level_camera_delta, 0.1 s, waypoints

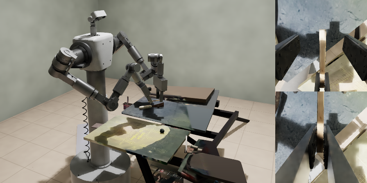R 95 742 1824, 48 86 16, 31 0 -95, 8. L 164 733 1848, 0 100 0, 31 0 -95, 59. Camera 876, 0 34 94, 100 0 0

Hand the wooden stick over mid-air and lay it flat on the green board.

R500499500500501500492 L507480502499500500535
